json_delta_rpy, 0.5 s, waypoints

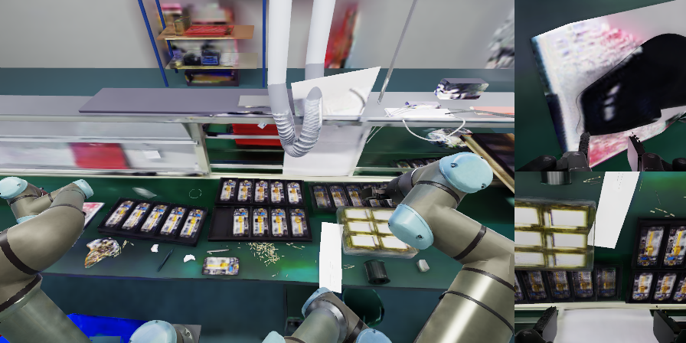R 376 -358 419, 47 3 -88, -2 100 3, 87. L 471 938 137, 30 26 -92, 27 90 34, 38. Camera -62 -2 990, 69 4 -72, 4 -100 -1

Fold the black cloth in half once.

{"right": {"grip": 1.00}, "left": {"position": {"x": 28.0, "y": -6.8, "z": -85.9}, "rotation": {"roll": -8.8, "pitch": -17.3, "yaw": 2.5}, "grip": 0.42}}
